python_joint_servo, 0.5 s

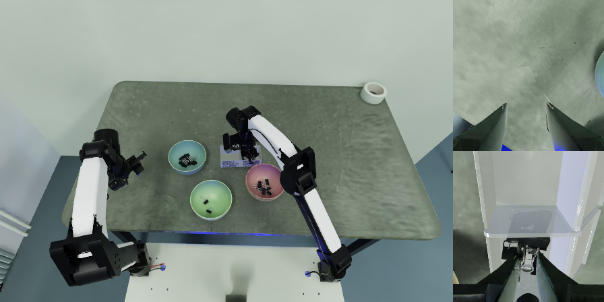R joints 35 145 138 -82 9 -60, 425 -54 48, 7 -14 -99, 100 8 6, 15. L joints 13 69 64 -69 4 -29, 238 345 163, 24 0 -97, 65 -74 16, 35. Camera -162 34 922, 56 0 -83, 2 -100 1
right.servo_j([0.604, 2.524, 2.406, -1.434, 0.160, -1.050])
right.gripper.move(0.015)
left.servo_j([0.231, 1.208, 1.115, -1.212, 0.064, -0.506])
left.gripper.move(0.035)

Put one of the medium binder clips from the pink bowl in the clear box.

right.servo_j([0.607, 2.520, 2.330, -1.343, 0.171, -1.037])
right.gripper.move(0.030)
left.gripper.move(0.034)
